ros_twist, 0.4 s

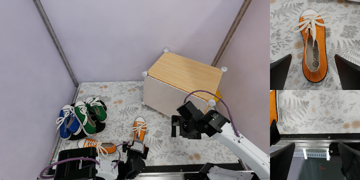R 173 -174 214, 37 9 -93, -7 -99 -13, 87. L 185 52 80, 95 -24 -19, -25 -97 -5, 87. Camera -110 64 894, 66 -1 -75, -2 -100 0

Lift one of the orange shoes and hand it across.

right_twist: {linear: {x: 0.000, y: 0.000, z: 0.000}, angular: {x: 0.00, y: 0.00, z: 0.00}}
right_gripper: {position: 0.087}
left_twist: {linear: {x: 0.035, y: -0.006, z: -0.078}, angular: {x: 0.00, y: 0.00, z: 0.00}}
left_gripper: {position: 0.087}
